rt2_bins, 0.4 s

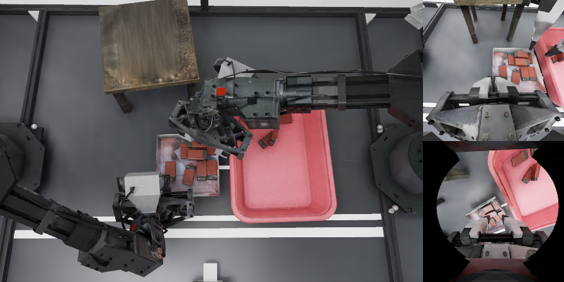R 32 0 103, -5 3 -100, -44 -90 0, 34. L -31 110 54, 75 4 -66, 5 -100 1, 2. Camera -172 0 795, 29 -1 -96, 0 -100 1

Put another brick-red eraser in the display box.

0 146 89 127 127 124 71 107 128 128 128 128 128 128 255
